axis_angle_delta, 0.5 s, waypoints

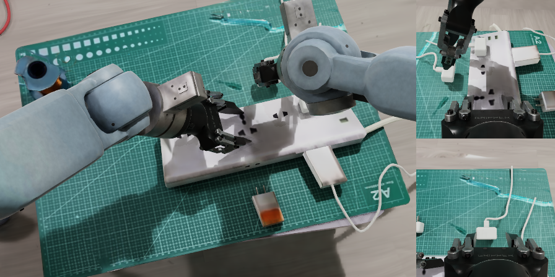R 533 -134 74, 37 1 -93, 3 -100 0, 52. L 456 -61 48, 2 -63 -78, -100 -4 0, 50. Camera 137 65 1088, 29 -6 -96, -20 -98 0

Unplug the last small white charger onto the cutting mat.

right position: -5.0 -4.2 0.8; rotation: 0.02 1.00 0.03 5.1; gripper: 5.3
left position: -0.1 -3.2 1.0; rotation: 0.97 0.15 0.19 0.4; gripper: 5.0
